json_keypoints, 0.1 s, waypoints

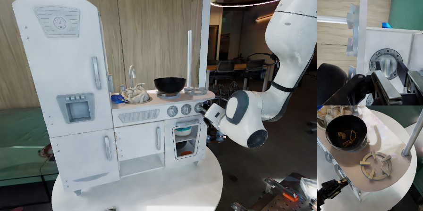R 537 -7 182, 96 -28 -6, -8 -6 -100, 32. Camera -5 536 453, 83 -45 -31, -48 -87 -3
{"arm": {"points": [421.9, 25.8, 189.6, 539.0, -5.8, 208.4, 535.0, -8.7, 156.5]}}

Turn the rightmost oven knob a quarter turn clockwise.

{"arm": {"points": [408.8, 29.8, 191.8, 526.7, -1.4, 225.3, 521.3, -4.8, 145.4]}}
